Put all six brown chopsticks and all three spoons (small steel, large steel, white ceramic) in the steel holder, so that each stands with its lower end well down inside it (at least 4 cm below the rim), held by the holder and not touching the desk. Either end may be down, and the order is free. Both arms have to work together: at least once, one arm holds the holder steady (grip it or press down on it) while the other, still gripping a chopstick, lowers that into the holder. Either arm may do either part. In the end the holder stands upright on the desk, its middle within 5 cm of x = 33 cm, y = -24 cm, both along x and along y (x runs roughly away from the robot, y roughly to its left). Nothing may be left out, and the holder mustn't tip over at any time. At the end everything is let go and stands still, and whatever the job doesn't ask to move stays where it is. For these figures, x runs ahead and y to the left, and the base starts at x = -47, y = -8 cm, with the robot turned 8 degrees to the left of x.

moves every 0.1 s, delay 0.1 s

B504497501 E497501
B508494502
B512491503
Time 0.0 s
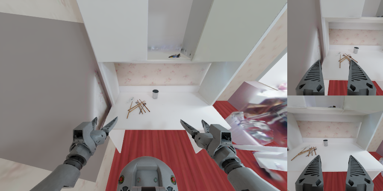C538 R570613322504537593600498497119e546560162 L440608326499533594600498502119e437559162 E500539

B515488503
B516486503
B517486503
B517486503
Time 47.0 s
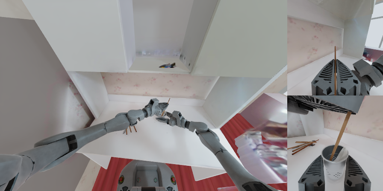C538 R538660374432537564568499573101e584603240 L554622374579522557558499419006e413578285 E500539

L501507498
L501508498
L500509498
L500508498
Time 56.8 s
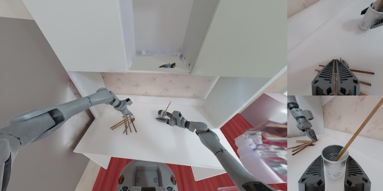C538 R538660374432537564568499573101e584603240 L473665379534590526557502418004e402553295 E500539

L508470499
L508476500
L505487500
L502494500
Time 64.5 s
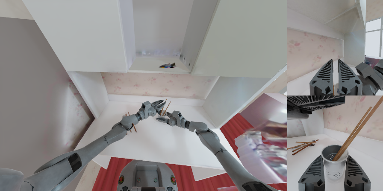C538 R538660374432537564568499573101e584603240 L544614374581496558558500419021e416591268 E500539

L468501481499500501500
L467502482498500502500
L466506485496500504500
L466510487494500507500e472481481
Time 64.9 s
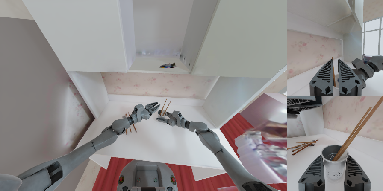C538 R538660374432537564568499573101e584603240 L531615366581498558558500419021e406586261 E500539

L466513492493500510500e472476486
L468517493491500511500
L467518496490500513500
L467517499490500514500
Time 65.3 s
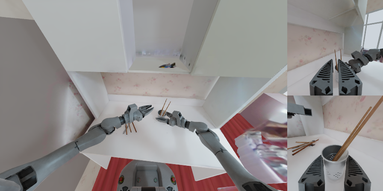C538 R538660374432537564568499573101e584603240 L518620364580516557558500419021e395576256 E500539

L467518499490501514500
L466516501491501514500
L467515501491500514500
L468514500490500514500
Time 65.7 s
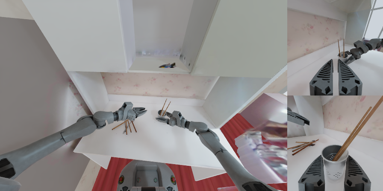C538 R538660374432537564568499573101e584603240 L504629363575540553558501418021e387563258 E500539

L468514501490500514500
L467512502491501514500e497486508
L468511502491501513500e499491510
L469513501491500513500
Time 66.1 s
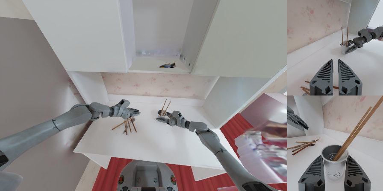C538 R538660374432537564568499573101e584603240 L491636363565561545557501418021e385555262 E500539

L469513502491500514500
L468512504492500514500
L470509506493500513505
L472508505492500512505
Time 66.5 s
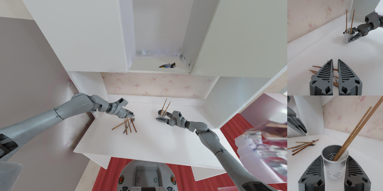C538 R538660374432537564568499573101e584603240 L476645362549580534557501418023e386552270 E500539

L475506506493500510500
L479503507495500508500
L488500506497500505500
L491500505498500504500
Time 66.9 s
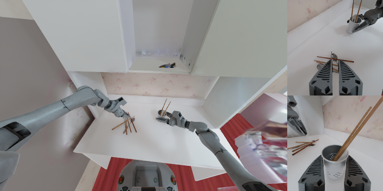C538 R538660374432537564568499573101e584603240 L468648362539588527556501417025e388550276 E500539

L491502503498500505500
L491502502497500504500
L497500502
L497499503499500502500
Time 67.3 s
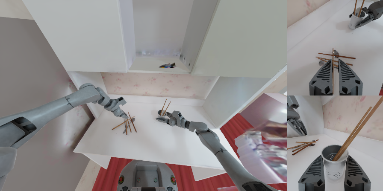C538 R538660374432537564568499573101e584603240 L463650363533591524556501417025e390549280 E500539

L496501501
L496500502499500502500
L496501502499500502500e502491508
L496500502499500502500e502490509
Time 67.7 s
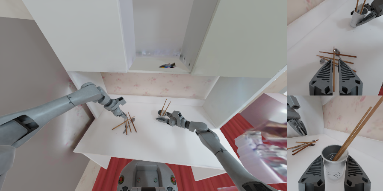C538 R538660374432537564568499573101e584603240 L461652362530593521556501417025e391548282 E500539

L496497505499500502500
L498497504
L500498502
L501499501
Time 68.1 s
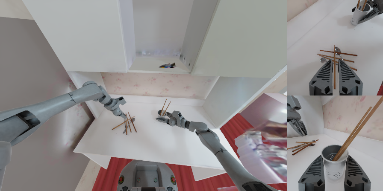C538 R538660374432537564568499573101e584603240 L460652363528594520556501417025e391546285 E500539

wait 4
L503506502
L504513504
L507522506
L508528507
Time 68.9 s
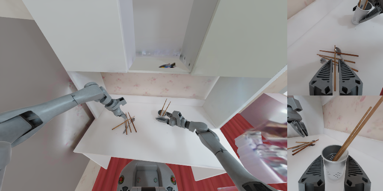C538 R538660374432537564568499573101e584603240 L461655364528594520556501417025e393548286 E500539

L509525505
L509520504
L507515504
L505512503
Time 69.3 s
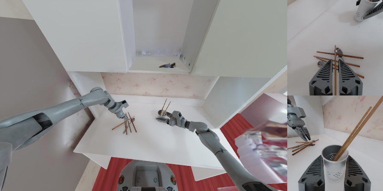C538 R538660374432537564568499573101e584603240 L463664366528594520556501417025e396552288 E500539

L503509502
L503507501
L502505501
L502504502
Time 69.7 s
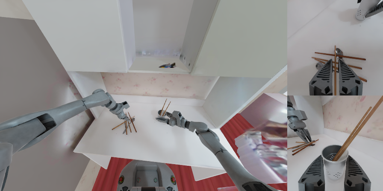C538 R538660374432537564568499573101e584603240 L464667367528594520556501417025e398554289 E500539

L501503501500500500495
L501501501501500500495e500496502
L501500501501500500492e499496502
L501497502500500499492
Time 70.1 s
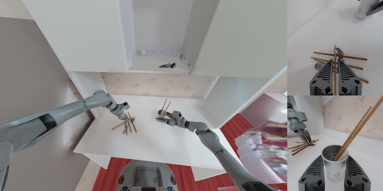C538 R538660374432537564568499573101e584603240 L464669366528594520556501417019e398554290 E500539

L502498501500500499492
L502499499500500499494
L501500500500500500495
L501500500500500500495
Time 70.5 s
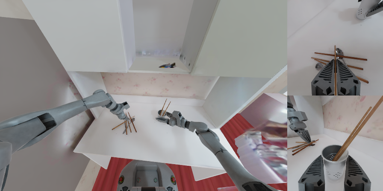C538 R538660374432537564568499573101e584603240 L464669367528594521556501417006e398553290 E500539

L501500500500500500495
L501500499500500500495
L500500499500500500495
L500494499500500500506
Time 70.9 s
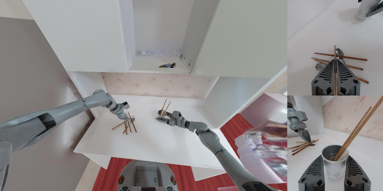C538 R538660374432537564568499573101e584603240 L465668367528594521556502417005e398553290 E500539

L500488500
L502477501
L504468501
L506470502
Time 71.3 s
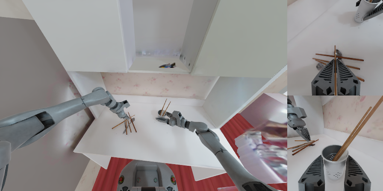C538 R538660374432537564568499573101e584603240 L466662367528594521556501417005e397551290 E500539

L507477502
L505487500
L503495500
hold
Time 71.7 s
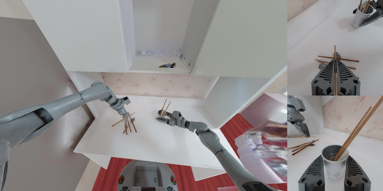C538 R538660374432537564568499573101e584603240 L468655367528594521556502417005e396549290 E500539

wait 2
L508494501501500497500
L515488502503500495500
L522485500505500493500
L526483499506500491500
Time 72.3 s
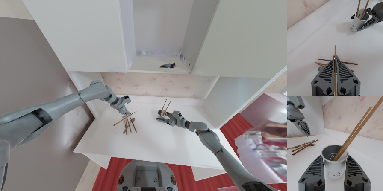C538 R538660374432537564568499573101e584603240 L472650368533591524556501417005e396550289 E500539

L528483498506500491500
L528484498506500491500
L529484498506500490500e493502487
L528483498506500490500e493501488
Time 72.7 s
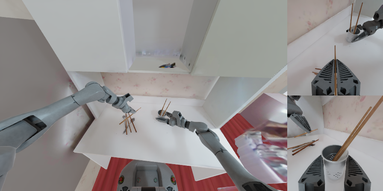C538 R538660374432537564568499573101e584603240 L484642369545583532557501418005e393553283 E500539

L526481501506500491500
L527481500506500491500
L529481499506500491500
L529482499506500491500
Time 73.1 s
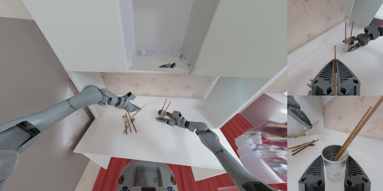C538 R538660374432537564568499573101e584603240 L497632369556572540557501418005e391555278 E500539

L529481499506500490500
L530480499507500490500
L531480499507500490500
L531480499506500490500
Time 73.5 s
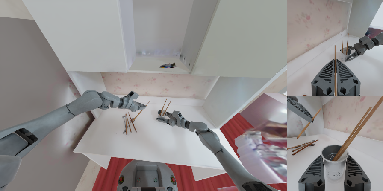C538 R538660374432537564568499573101e584603240 L509623370565560547558501418005e391559274 E500539

L530479501506500490500e506520492
L529479502507500490500e508522492
L531481500507500490500
L530480500507500490500
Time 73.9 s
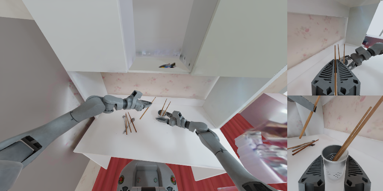C538 R538660374432537564568499573101e584603240 L519615370572547551558500418005e393565272 E500539

L530478500507500491500
L529479501507500491500
L530478501507500490500
L529479502507499490500
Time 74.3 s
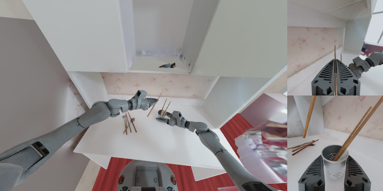C538 R538660374432537564568499573101e584603240 L531606370577532555558500418005e397572271 E500539

L530480502507499490500
L530481502507500490500
L531484503507500490500
L533486503507500489500e530528498
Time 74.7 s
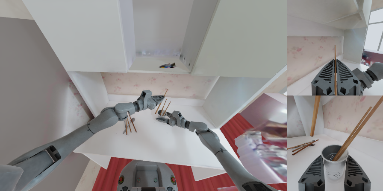C538 R538660374432537564568499573101e584603240 L543598371580515558558500419005e404580271 E500539

L526504502505500492500e529525496
L519522501503500495500
L510532501
L504534500
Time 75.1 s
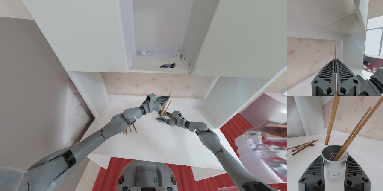C538 R538660374432537564568499573101e584603240 L552602372581504558558499419005e414588271 E500539

L500534499
L499533498
L500519498
L500517497
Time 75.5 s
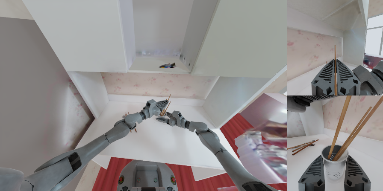C538 R538660374432537564568499573101e584603240 L552614373581503559559499419005e418591270 E500539

L500519497
L500517496
L501513497e507506495
L501514497e507506495
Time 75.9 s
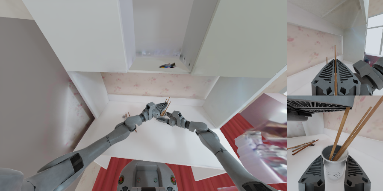C538 R538660374432537564568499573101e584603240 L552620372581503559559499419005e420592269 E500539

L500513497
L500508497
L501507497
L501507497
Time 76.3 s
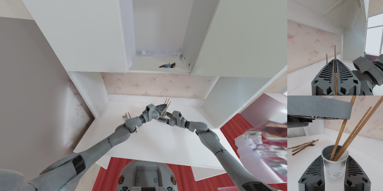C538 R538660374432537564568499573101e584603240 L551623372581503559559499419005e421594268 E500539

L501508497
L501508497
L502508497
L502507497
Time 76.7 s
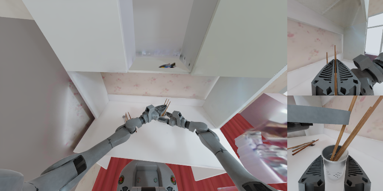C538 R538660374432537564568499573100e584603240 L551626372581503559559499419005e422594268 E500539

L501505497
L501503497501501500518
L502502497501501500518
L502501497500500501511
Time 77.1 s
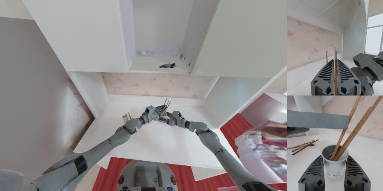C538 R538660374432537564568499573100e584603240 L551627372581503559559499419016e423594268 E500539

L502501497
L501502498
L500503499
L500502499
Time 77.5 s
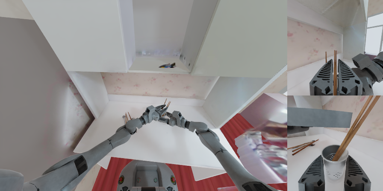C538 R538660374432537564568499573100e584603240 L551626372581503559559499419021e423594268 E500539

hold
hold
hold
hold
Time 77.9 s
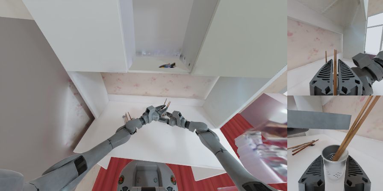C538 R538660374432537564568499573100e584603240 L551627372581503559559499419021e422594268 E500539

hold
L494500496
L488500491
L478501486
L472500483
L469500481
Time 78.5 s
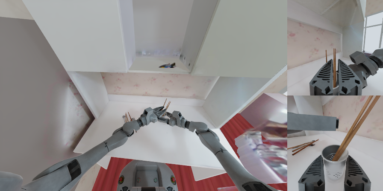C538 R538660374432537564568499573100e584603240 L546628367581504558558500419021e418593264 E500539

L469500479
L468501480500502501500
L468502480501503502500
L468504485502506507500
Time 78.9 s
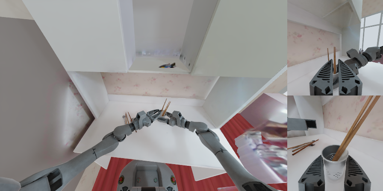C538 R538660374432537564568499573100e584603240 L534628359582505557557502418021e408589257 E500539

L470506487502509510500
L474507496503510513500e479477506
L479508501504511514500e485480511
L482509502504512515500
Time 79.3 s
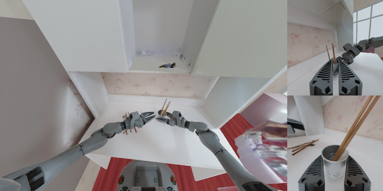C538 R538660374432537564568499573100e584603240 L523631354587516546545512412021e399580258 E500539

L482508503504512516500
L481507505505512516500
L483507504505512515500
L482508504504512515500
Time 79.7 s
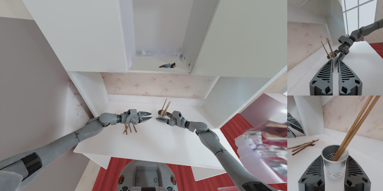C538 R538660374432537564568499573100e584603240 L517636353589533532524525406021e395573265 E500539

L482508504504512515500
L482506506505512515500
L482506505505512515500
L482506506505511515500
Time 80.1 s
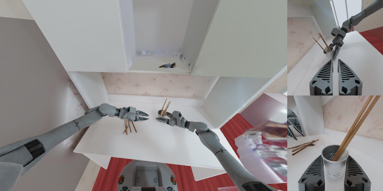C538 R538660374432537564568499573100e584603240 L510641353584550518501533406021e394567272 E500539

L482506506504511515500
L483506505504512515500
L484505506505512514500
L485504505505512514500
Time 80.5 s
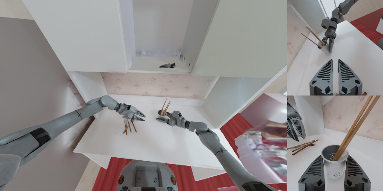C538 R538660374432537564568499573100e584603240 L502646353573568508477536410021e395562280 E500539

L486504504504512514500
L486504504504513514505
L486504504505513514505
L487504505505512514500
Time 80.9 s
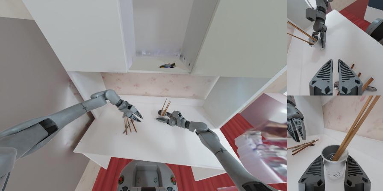C538 R538660374432537564568499573100e584603240 L494650353558582500454533418024e398558287 E500539

L487504504504512514500e509480523
L487504503504513514500e510477524
L483500511506513514500
L484501509506512514500
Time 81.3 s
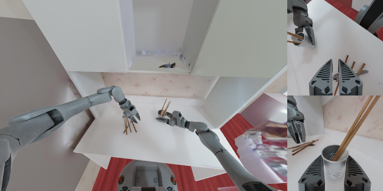C538 R538660374432537564568499573100e584603240 L486655354536593497432524431025e403552296 E500539

L487505503504513514500
L495501502502508508500e509483515
L496500503502507507500e508480515
L491497508504507508500
